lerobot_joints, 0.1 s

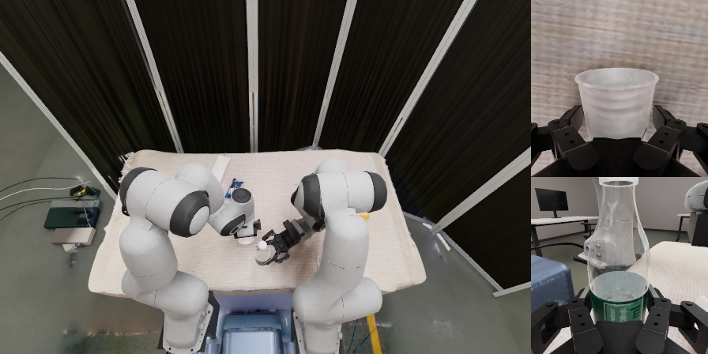R joints 10 24 -5 -150 60 95 139, 199 -27 89, -55 81 -17, 83 56 0, 56. L joints -13 10 -14 -160 14 169 83, 321 60 17, 0 0 -100, -19 98 0, 78. Camera -174 -37 1191, 57 2 -82, 6 -100 2
{"right_j1.pos": 10.0, "right_j2.pos": 24.0, "right_j3.pos": -5.2, "right_j4.pos": -150.0, "right_j5.pos": 60.5, "right_j6.pos": 94.7, "right_j7.pos": 139.1, "right_grip.pos": 66, "left_j1.pos": -12.8, "left_j2.pos": 10.1, "left_j3.pos": -14.4, "left_j4.pos": -159.6, "left_j5.pos": 14.1, "left_j6.pos": 169.0, "left_j7.pos": 83.5, "left_grip.pos": 91}

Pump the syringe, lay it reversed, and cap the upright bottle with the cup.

{"right_j1.pos": 10.2, "right_j2.pos": 24.3, "right_j3.pos": -5.2, "right_j4.pos": -150.0, "right_j5.pos": 60.5, "right_j6.pos": 95.2, "right_j7.pos": 139.1, "right_grip.pos": 19, "left_j1.pos": -13.0, "left_j2.pos": 10.4, "left_j3.pos": -14.1, "left_j4.pos": -159.6, "left_j5.pos": 14.2, "left_j6.pos": 169.4, "left_j7.pos": 83.4, "left_grip.pos": 91}
